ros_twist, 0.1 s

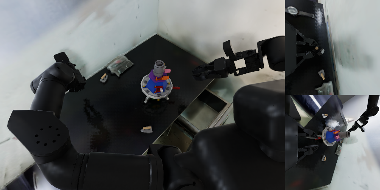R 419 -44 181, 35 74 -58, 91 -42 0, 25. L 519 558 103, 43 24 -87, 41 -91 -5, 11. Camera -29 326 767, 54 -12 -83, -21 -98 1

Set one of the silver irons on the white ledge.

right_twist: {linear: {x: 0.000, y: 0.000, z: 0.000}, angular: {x: 0.00, y: 0.00, z: 0.00}}
right_gripper: {position: 0.026}
left_twist: {linear: {x: 0.006, y: -0.075, z: 0.078}, angular: {x: 0.09, y: -0.03, z: -0.68}}
left_gripper: {position: 0.000}
